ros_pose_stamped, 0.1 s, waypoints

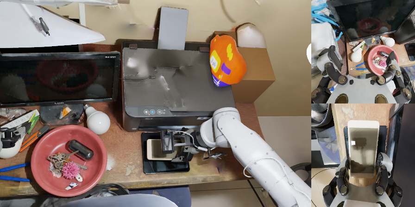R 445 -238 80, 3 46 -89, 100 -1 3, 75. L 461 244 305, 82 -12 -56, -15 -99 -1, 121. Camera 144 5 1037, 44 -18 -88, -8 -98 16
right_pose: {position: {x: 0.4454, y: -0.2380, z: 0.0795}, orientation: {x: -0.688, y: -0.685, z: -0.179, w: 0.158}}
right_gripper: {position: 0.0750}
left_pose: {position: {x: 0.4612, y: 0.2440, z: 0.3054}, orientation: {x: 0.881, y: -0.069, z: 0.466, w: 0.032}}
left_gripper: {position: 0.1206}

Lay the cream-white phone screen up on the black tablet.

right_pose: {position: {x: 0.4450, y: -0.2372, z: 0.0561}, orientation: {x: -0.696, y: -0.676, z: -0.182, w: 0.160}}
right_gripper: {position: 0.0339}
